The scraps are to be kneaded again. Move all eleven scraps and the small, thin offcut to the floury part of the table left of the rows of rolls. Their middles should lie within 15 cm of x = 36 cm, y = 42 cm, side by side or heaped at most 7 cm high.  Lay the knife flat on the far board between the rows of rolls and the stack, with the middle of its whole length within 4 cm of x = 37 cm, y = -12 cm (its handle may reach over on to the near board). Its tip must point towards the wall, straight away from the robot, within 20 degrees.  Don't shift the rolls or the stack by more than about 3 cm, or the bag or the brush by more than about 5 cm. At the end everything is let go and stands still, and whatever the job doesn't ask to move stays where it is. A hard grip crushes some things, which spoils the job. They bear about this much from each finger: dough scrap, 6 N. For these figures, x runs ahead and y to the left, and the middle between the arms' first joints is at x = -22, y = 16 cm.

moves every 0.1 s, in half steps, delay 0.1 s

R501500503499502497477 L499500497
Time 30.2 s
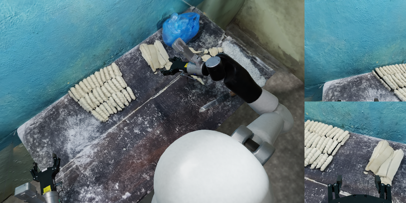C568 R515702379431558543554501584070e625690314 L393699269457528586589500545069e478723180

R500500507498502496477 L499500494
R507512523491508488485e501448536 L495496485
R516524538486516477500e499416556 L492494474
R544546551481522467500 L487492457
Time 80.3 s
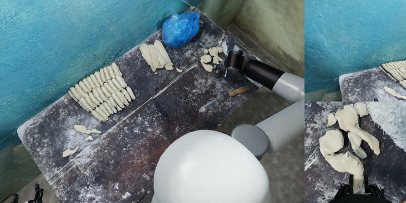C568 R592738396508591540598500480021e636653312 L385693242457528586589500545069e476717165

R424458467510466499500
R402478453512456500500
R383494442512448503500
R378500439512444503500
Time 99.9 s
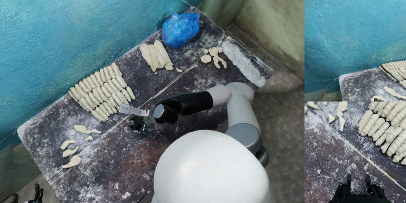C568 R476733317440579510519501598030e589690336 L385693242457528586589500545069e476717165

R621502586500524488500
R621502586499524490500
R622502585499524490500
R624500588500524488500
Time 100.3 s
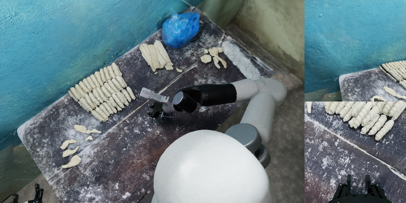C568 R499733334447583517534502594030e612675333 L385693242457528586589500545069e476717165

R624500588498522487500
R623500590497524489500
R622500592499524490500
R626500590498524487500
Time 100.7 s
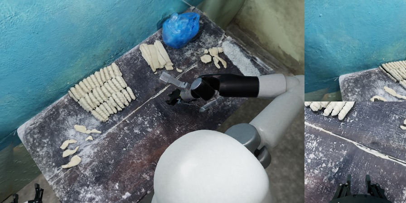C568 R523733350456587522548502588030e627654324 L385693242457528586589500545069e476717165

R626500590497524489500
R621498589496524491500e511426462
R622500587496524488500e503440472
R622500587496524488500
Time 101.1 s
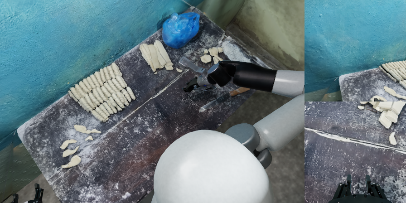C568 R547733368465590525561502579030e632640316 L385693242457528586589500545069e476717165

R620500588496524491500
R620500588494524491500
R619498585494524491500
R615498588495522492500
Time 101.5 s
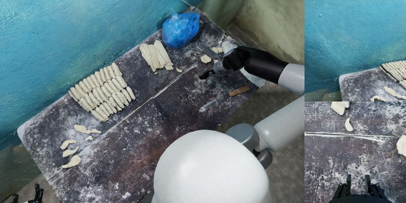C568 R571733385475593526574501568030e632635314 L385693242457528586589500545069e476717165

R610500585493522493500
R596506576493520496500
R583510568495518497500
R557530545497512498500
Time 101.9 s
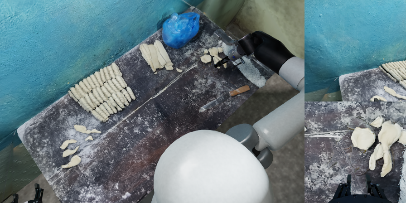C568 R593734402483596524583500556030e630640318 L385693242457528586589500545069e476717165

R532544529498508499500
R513538510
R501524503
R499508502
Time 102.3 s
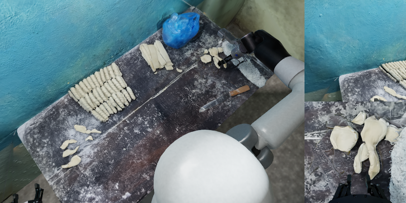C568 R599741407485596524585500552030e629646321 L385693242457528586589500545069e476717165

R500502500
hold
hold
R501514503
R499526506
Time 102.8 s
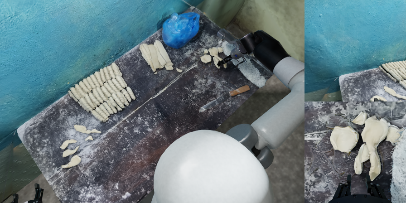C568 R599742407485596524585500552030e629647322 L385693242457528586589500545069e476717165

R496538507
R494542510
R492536509
R491530506
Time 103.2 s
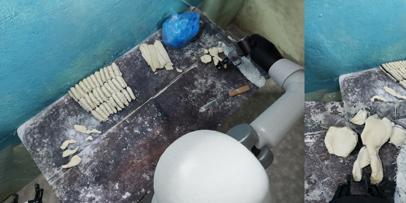C568 R599749408486596523585500552030e628652324 L385693242457528586589500545069e476717165

R494518506
R498508503
R500500504500500500483
R499500502500500500483
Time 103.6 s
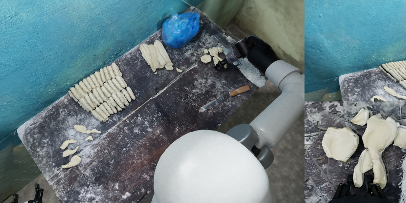C568 R598753409486596523585500552027e627655325 L385693242457528586589500545069e476717165

R496500500502500501489
hold
hold
hold
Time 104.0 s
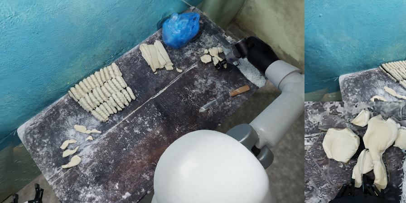C568 R597753409485596524585500552015e627655325 L385693242457528586589500545069e476717165

R501494498
R500492496
R500482493
R498472492
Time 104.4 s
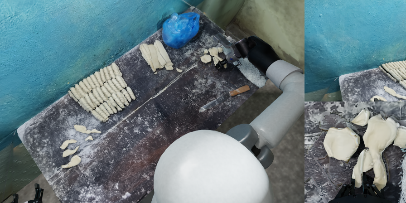C568 R597751409485596524585500552015e627654324 L385693242457528586589500545069e476717165

R501460494
R500454496
R500460500
R496470502
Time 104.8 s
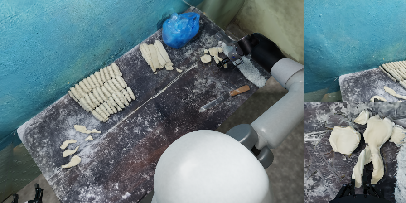C568 R598744407486596523585500552015e628649323 L385693242457528586589500545069e476717165

R496484502
R496494502
hold
hold
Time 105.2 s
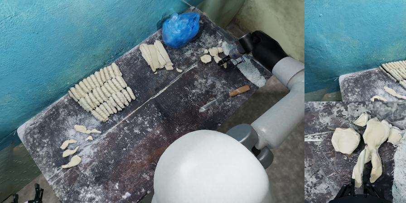C568 R598742407486596524585500552015e629647322 L385693242457528586589500545069e476717165

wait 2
R496488500
R494478499
R472456488503496502500
R452440475505492503500
R421456456507488504500
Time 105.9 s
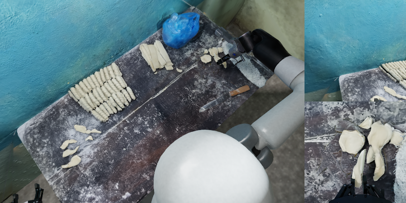C568 R593736405484596524584500554015e629644320 L385693242457528586589500545069e476717165

R396480443510486506500
R381496431509484508500
R377498429507486507500
R374500427507486507500
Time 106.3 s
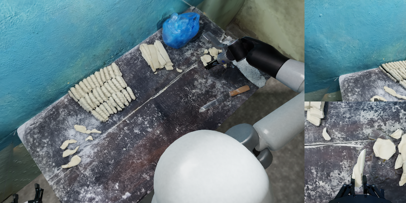C568 R572731394478593529579500561015e631639317 L385693242457528586589500545069e476717165

R368500428507486507500
R368500425505488508500
R364500423505488508500
R363500425505486508500
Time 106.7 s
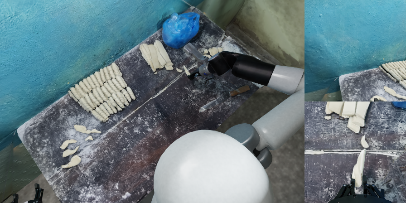C568 R547731380472590533575499567015e629647320 L385693242457528586589500545069e476717165

R360500423504484509500
R361500421506480513500
R359498420507478516500
R364498423508478514500e428624526
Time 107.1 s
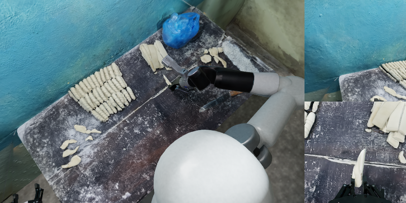C568 R520731366463587534567499574015e621665329 L385693242457528586589500545069e476717165

R364500420508476514500e416626518
R363504413502478515500
R365502414503480514500
R365498421504480512500
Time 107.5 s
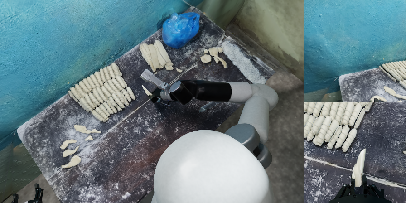C568 R493731351451580533555499583015e604687332 L385693242457528586589500545069e476717165

R366498420503480511500
R367498422503484511500
R366498420504486509500
R366496420502486508500
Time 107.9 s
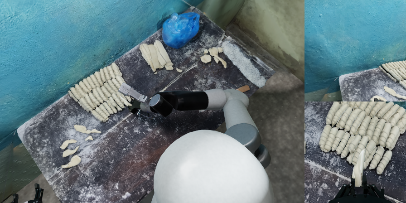C568 R467731337442575530545499589015e581700332 L385693242457528586589500545069e476717165

R366496420500486507500e378508481
R368496421500488507500e379500475
R370494422503490507500
R369496419502490504500
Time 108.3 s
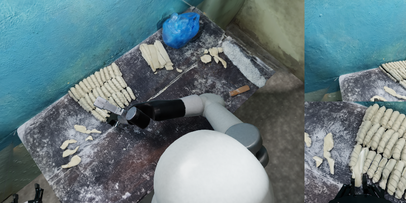C568 R440731322436572527538500592015e556702327 L385693242457528586589500545069e476717165

R370496417501492503500
R379502425499494502500
R389510429499494502500
R420538451
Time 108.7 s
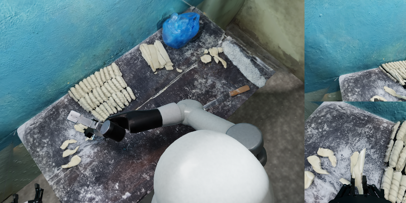C568 R415732308434571524534500594015e534699317 L385693242457528586589500545069e476717165

R448564463
R477580484
R493580489
R501556494
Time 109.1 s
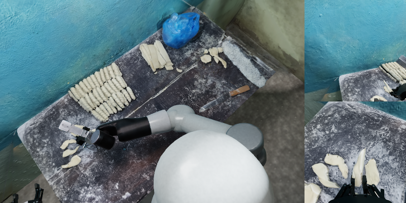C568 R405744303432570523533501594015e526697309 L385693242457528586589500545069e476717165

R504532493
R500510493500498500508e494490506
R499506494500498500508e495486509
R498498503503500499506
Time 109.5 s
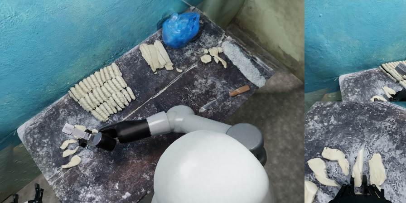C568 R405751301433571522532501595019e526698308 L385693242457528586589500545069e476717165

hold
hold
hold
hold
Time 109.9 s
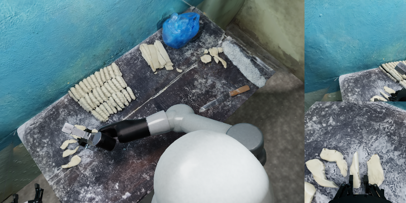C568 R405751302433571523533500594022e526697309 L385693242457528586589500545069e476717165

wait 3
R500490500
R500480500
R502450504
R508426510
R530422528
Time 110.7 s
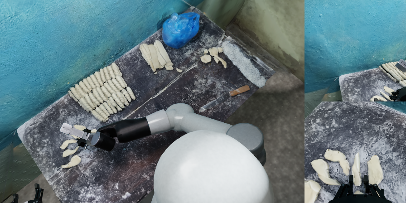C568 R406744301434571523532500595022e527696311 L385693242457528586589500545069e476717165

R550430540
R580462564499502502540
R602486575499502502540e600512574
R618504587500502500535e618512571
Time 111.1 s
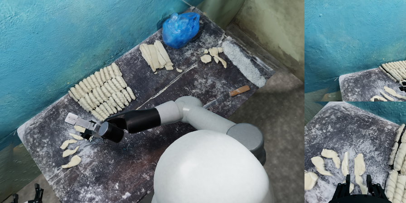C568 R418732309433571522532501595044e537696321 L385693242457528586589500545069e476717165

R618502587503502499516
R619504585501502498506
R620504584
R622504587
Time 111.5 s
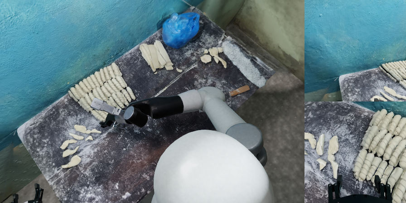C568 R442732325433571522532500595069e561696333 L385693242457528586589500545069e476717165

R622504587e636480516
R622502587499510497500e627476503
R624506584497516493500
R623504583496522491500
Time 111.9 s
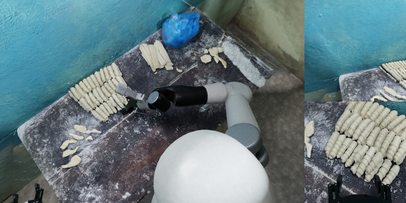C568 R466733342435572524535501594069e587691336 L385693242457528586589500545069e476717165

R622500585497528489500
R620500584496532488500
R623500583494534487500
R622500585494534487500e566458480
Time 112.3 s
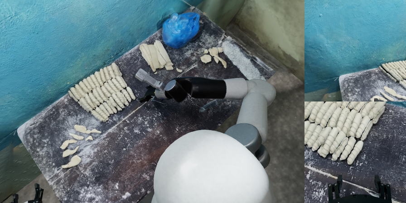C568 R490733358446578533553502585069e605682335 L385693242457528586589500545069e476717165

R622498585494534487500e560456479
R624502581491534488500
R624500584493534489500
R623498586493534489500
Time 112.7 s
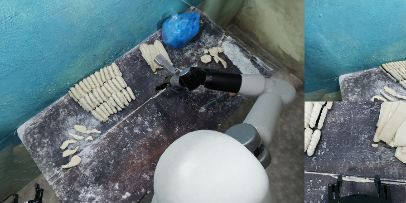C568 R514733374462584538572501569069e617672331 L385693242457528586589500545069e476717165

R621498582490534489500
R621496582489534491500
R621496582489532491500
R623496583488534493500
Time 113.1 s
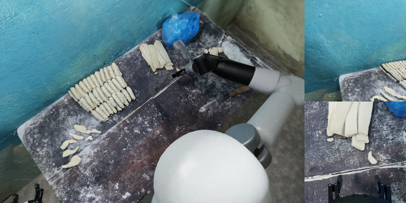C568 R539734390477590538587501550069e623663328 L385693242457528586589500545069e476717165

R621496582489534495500
R619494581489534495500
R618494580489534495500
R601500572490530496500
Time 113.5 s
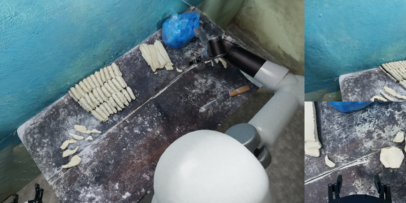C568 R564734406490594533596500528069e624660327 L385693242457528586589500545069e476717165

R586508563491526499500
R554526543493518500500
R533540527497512501500e483534508
R511536509
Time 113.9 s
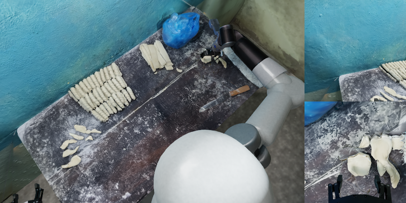C568 R580737417497596528599499512069e621665330 L385693242457528586589500545069e476717165

R506528499
R500512500
hold
hold
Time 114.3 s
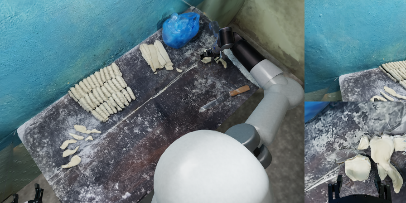C568 R581742417497596528599500511069e620668330 L385693242457528586589500545069e476717165

hold
R500512504
R499526509
R496538510
R495542511
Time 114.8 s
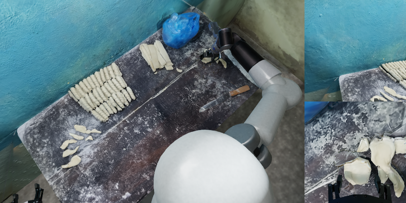C568 R581745419497596528599500511069e618670331 L385693242457528586589500545069e476717165

R495536509
R496530507
R498518503
R497510501
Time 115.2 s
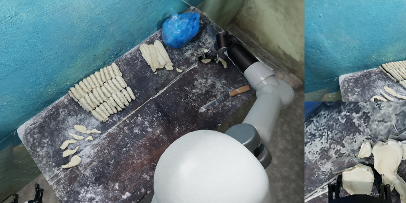C568 R581752420497596528599500511069e615674332 L385693242457528586589500545069e476717165

R499504502500498500486e498490503
R500502500500498500486e500488504
R503496502500500500490
hold
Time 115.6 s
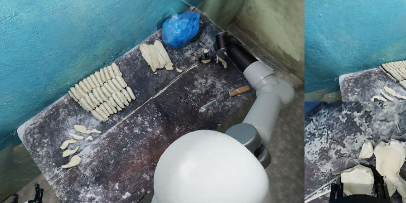C568 R581753421497596528599500511057e615673332 L385693242457528586589500545069e476717165

hold
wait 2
R500492500
R500486500
R503472502
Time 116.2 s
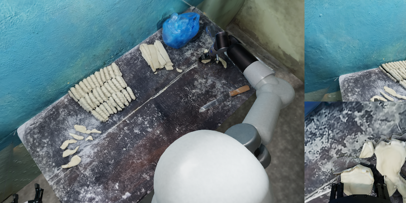C568 R580752420496596527599501511056e615673332 L385693242457528586589500545069e476717165

R502460504
R502456504
R502456504
R504466505
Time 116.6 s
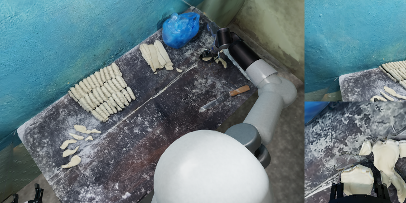C568 R580745420497596527599500511056e616671332 L385693242457528586589500545069e476717165

R501474506
R501486503
R503494502e502488501
R503496502e502488501
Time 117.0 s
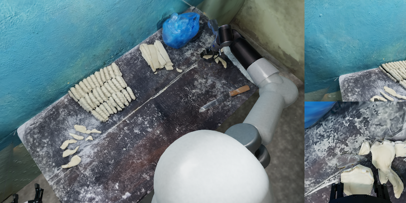C568 R580742420496596527599501511056e616670332 L385693242457528586589500545069e476717165

R503494502
R501496503
R503498502
hold
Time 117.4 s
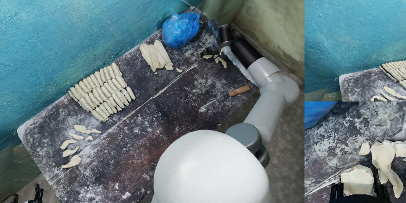C568 R580741421496596527599501511056e617668332 L385693242457528586589500545069e476717165

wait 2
R501490498
R498480496
R476458483502492501500
R456442468503486502500
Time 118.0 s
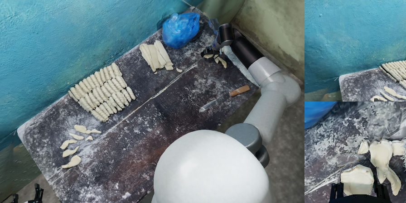C568 R580739419497596527599500512056e618667332 L385693242457528586589500545069e476717165

R429456447506478501500
R408478429506472501500
R395498411504468500500
R394502409504468500500
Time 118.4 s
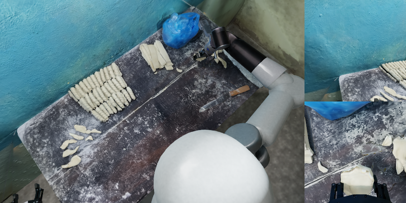C568 R563731408490595530596501528056e622663329 L385693242457528586589500545069e476717165

R392504405504466500500
R389502406503466502500
R385504405504466505500
R382504406504466505500
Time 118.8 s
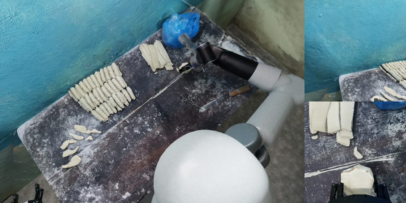C568 R542731389483594531587500550056e621664330 L385693242457528586589500545069e476717165

R383502404504464505500
R380500405504464505500
R381500403504466505500
R378498401503464507500
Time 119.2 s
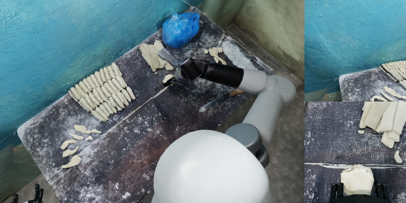C568 R519731371474592529573499569056e613672334 L385693242457528586589500545069e476717165

R380498402503464507500
R380498402502466508500
R381498400500466507500
R381498400501464506500e404516523
